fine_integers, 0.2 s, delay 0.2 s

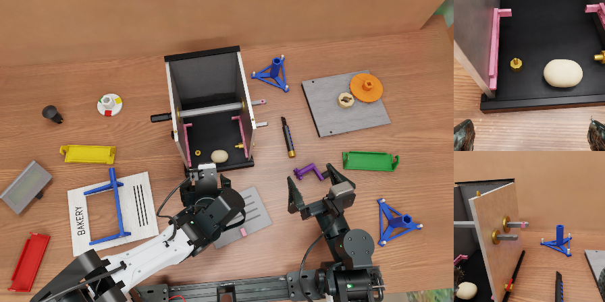R 240 -211 215, 97 24 0, 24 -97 -8, 92. L 283 33 95, 79 0 -61, 0 -100 0, 79. Camera 54 -9 947, 34 -2 -94, -9 -100 -1
23962,-21058,21486,-20629,-1646,-20482,9220,28290,3341,9453,28193,66,13849,7931

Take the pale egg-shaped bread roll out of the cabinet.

23961,-21057,21489,-20628,-1646,-20483,9220,30027,190,8589,28450,69,13366,7870
